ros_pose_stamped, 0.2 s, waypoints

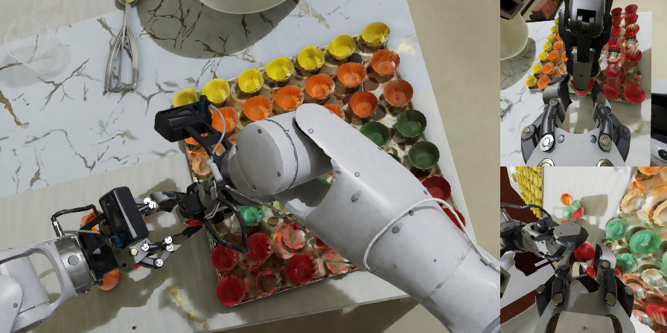R 351 40 101, 6 72 -69, 35 -67 -66, 36. L 348 54 94, 34 -84 -42, -94 -26 -23, 36. Camera 103 -218 874, 34 20 -92, -15 -95 -27
right_pose: {position: {x: 0.3506, y: 0.0405, z: 0.1007}, orientation: {x: -0.907, y: -0.152, z: -0.096, w: 0.380}}
right_gripper: {position: 0.0361}
left_pose: {position: {x: 0.3480, y: 0.0540, z: 0.0940}, orientation: {x: 0.632, y: -0.559, z: 0.481, w: 0.239}}
left_gripper: {position: 0.0356}

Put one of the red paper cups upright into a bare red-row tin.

right_pose: {position: {x: 0.3498, y: 0.0404, z: 0.1019}, orientation: {x: -0.907, y: -0.153, z: -0.097, w: 0.380}}
right_gripper: {position: 0.0353}
left_pose: {position: {x: 0.3482, y: 0.0540, z: 0.0942}, orientation: {x: 0.632, y: -0.559, z: 0.481, w: 0.239}}
left_gripper: {position: 0.0484}
